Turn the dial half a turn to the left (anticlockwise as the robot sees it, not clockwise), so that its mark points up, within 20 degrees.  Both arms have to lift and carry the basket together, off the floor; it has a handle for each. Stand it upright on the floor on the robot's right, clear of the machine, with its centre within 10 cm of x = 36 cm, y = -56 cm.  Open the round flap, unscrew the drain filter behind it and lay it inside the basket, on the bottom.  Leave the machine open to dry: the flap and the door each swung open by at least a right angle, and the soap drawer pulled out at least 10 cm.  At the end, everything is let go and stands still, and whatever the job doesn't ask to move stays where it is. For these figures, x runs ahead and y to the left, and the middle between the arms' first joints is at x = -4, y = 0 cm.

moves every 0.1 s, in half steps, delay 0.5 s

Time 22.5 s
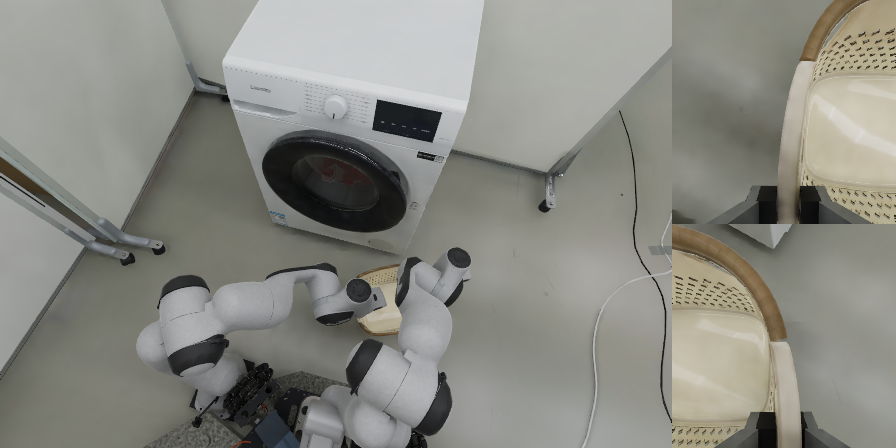C563 R588807342499600501598501521005e531694259 L519809320502600502597497526011e421696290

R588518474498508501500 L579490498501508504500
R591518471498508501500 L581490497501508504500
R586518474498508501500 L577488498501508504500
R589516471498508501500 L581488497501508504500
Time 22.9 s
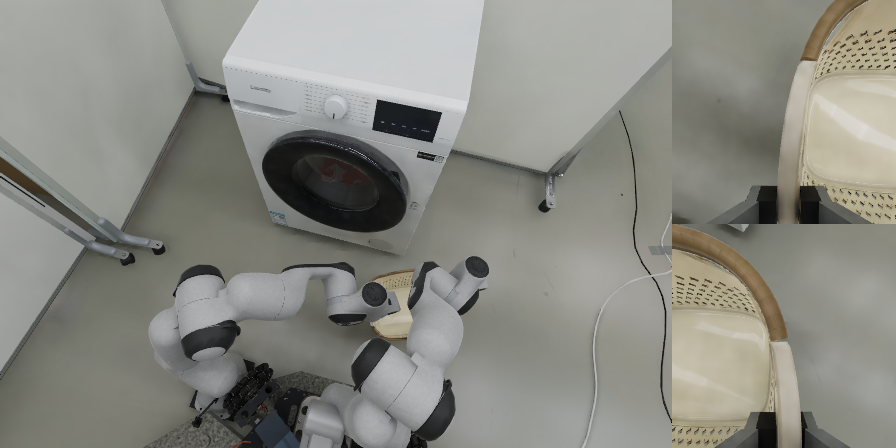C563 R600806336500600501599500516005e533694258 L530809317503600502598497521011e426699297

R591516471499508503500 L581488497503510503500
R586516474499508503500 L577486498503508501500
R590518473499508503500 L581486497503510501500
R592518472498508501500 L585486496503510501500
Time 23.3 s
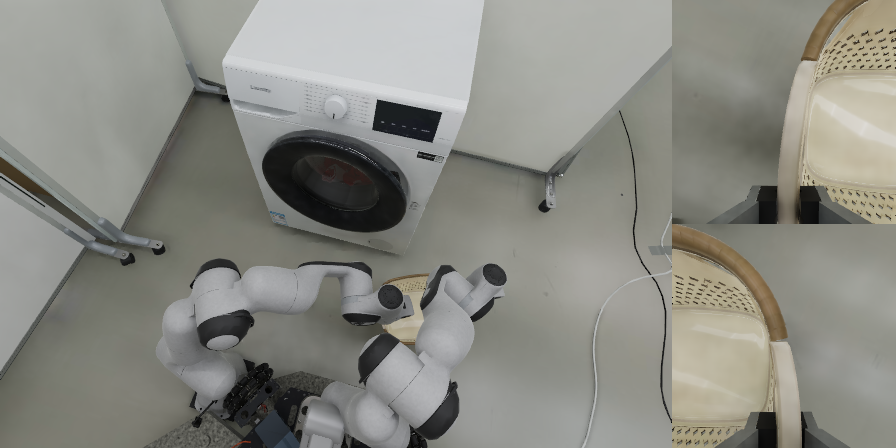C563 R612806330501600501599499511005e536695260 L541809315503600501599497517011e433704303

R589518476498508501500 L580484500503508503500
R592518472498508501500 L584484498503510503500
R594518472497510503500 L585482498503510503500
R590518473497508503500 L580480500503510501500
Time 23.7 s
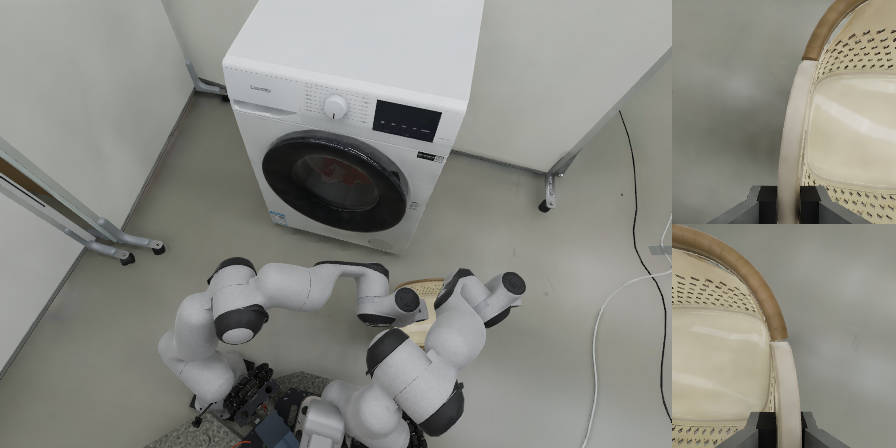C563 R623806324501600501600499506005e539697262 L552809313503600501599497512011e441710307

R594522472496508501500 L584484500503512501500
R595526469498510501500 L589486501503514501500
R579528479498508501500 L571486505503512501500
R570540482498506501500 L563498505503512501500
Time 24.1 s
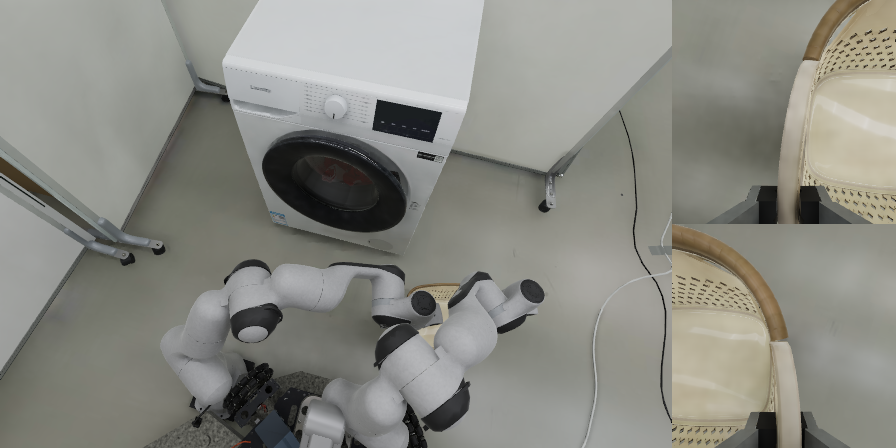C563 R635806318501600502600499501005e544699264 L563810311502600500600498508011e449717308

R561550489 L552506506503510501500
R547548495 L538502509503510501500
R538552500 L530504509503508501500
R528552503 L521502512504506501500
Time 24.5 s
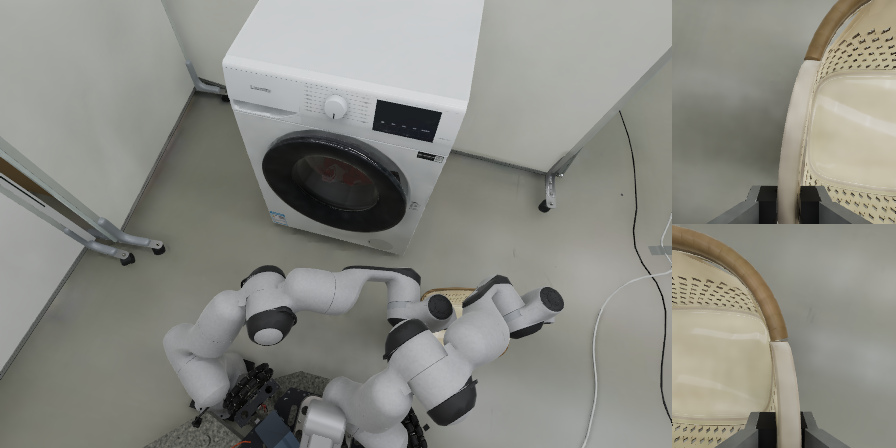C563 R646806313500600501600500496005e549701267 L574811309502600500600498504011e457726307

R525552507 L516500512504506501500
R521550506 L514496512504506499500
R521544506 L512488511504506499500
R521540508 L512486511504506499500
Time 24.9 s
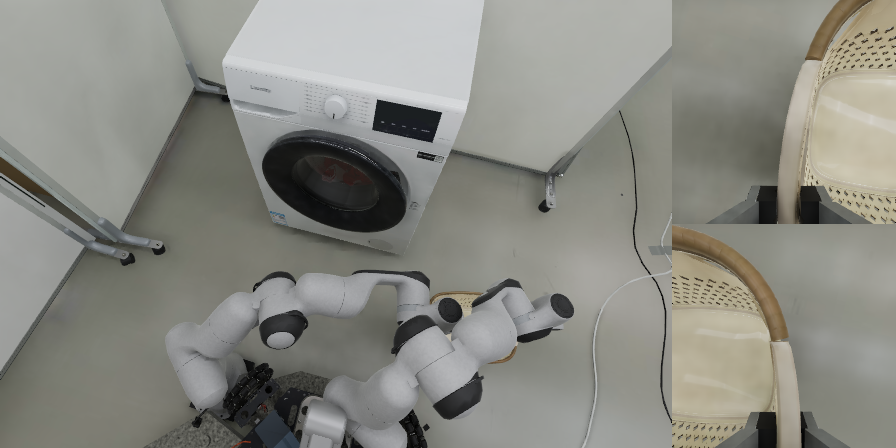C563 R653810310500600501600500494005e554705270 L580816307502600500600498502011e463733306

R520538508 L512484511505506496500
R520538508 L512484511505506496500
R519540507 L510486511505506496500
R517538507 L510490511503506497500
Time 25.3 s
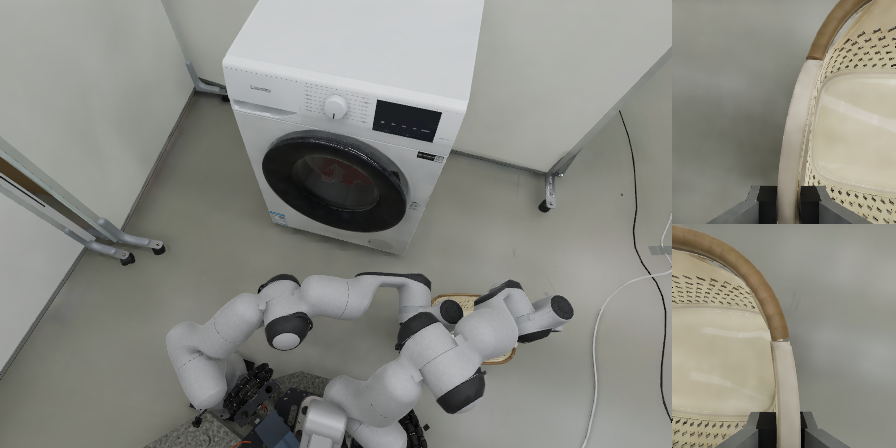C563 R654814309498600500600502494005e556707272 L582821307501600500600499502011e465737306

R516536505 L510490511503506497500
R514534506 L507490510503506497500
R514534504 L507490510503506497500
R514532504 L507490510503506497500
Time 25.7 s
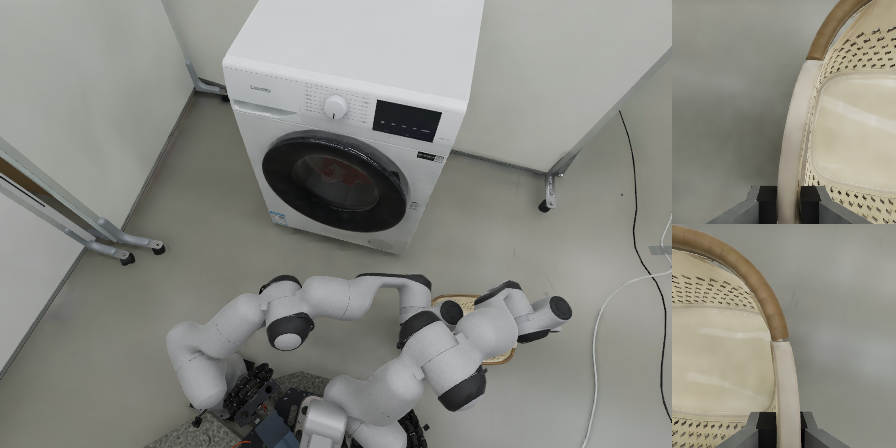C563 R655817309498600500600502494005e557708273 L582823307500600500600500502011e466739306

R511530503 L505490509504506499500
R507524502 L502490508502506499500
R504518499 L498492507
R499510498 L494492506
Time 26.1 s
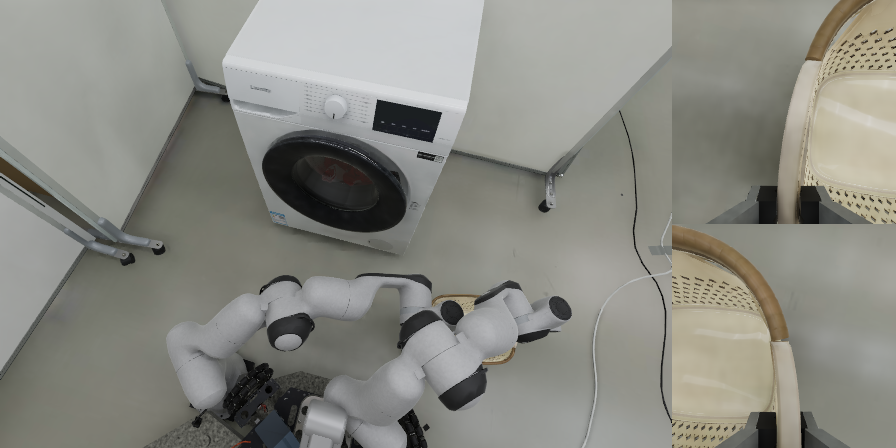C563 R655817309499600500600501494005e558709274 L583823307501600500600499502011e466739306

R497504497 L494494506
R497500497 L491494505
R496500495 L491494505
R496500495 L491494505
